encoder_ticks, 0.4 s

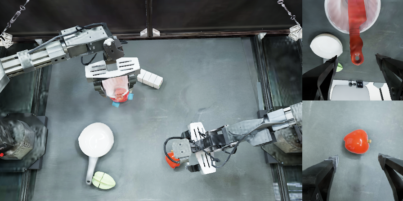R joints 9 -4 43 1 21 -1, -66 -103 75, -9 47 -88, 98 19 1, 67. L joints 26 10 0 -12 85 -75, 116 104 177, -23 -1 -97, 19 -98 -3, 67. Camera -197 -3 948, 35 0 -94, -2 -100 -1
2153,2002,2542,2059,2285,2033,67,2341,2163,2045,1911,3016,1198,67

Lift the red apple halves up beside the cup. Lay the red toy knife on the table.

2153,2002,2542,2059,2285,2033,67,2350,2161,2027,1909,3033,1180,67
